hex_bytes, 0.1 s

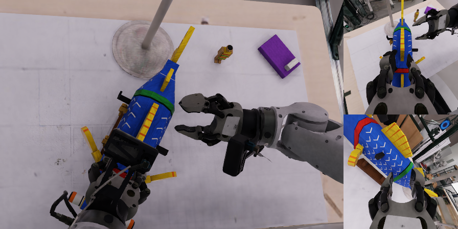R 217 711 213, -99 14 8, -4 -67 74, 47. L 114 662 122, 34 54 77, 92 0 -40, 24. Camera 852, 26 92 28, 96 -27 0

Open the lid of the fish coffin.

83280B7F27ED7BA869C748038007AC800800800CAB
